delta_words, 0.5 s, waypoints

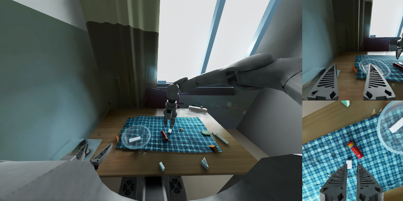R 148 513 534, 0 100 1, -92 0 40, 36. L -274 422 294, -2 24 97, 100 0 3, 118. Base. Camera 586, 0 45 89, 100 -1 0

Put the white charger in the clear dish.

R right 19 down 16 away 3 ccw 2 open 3 L right 0 B500500500
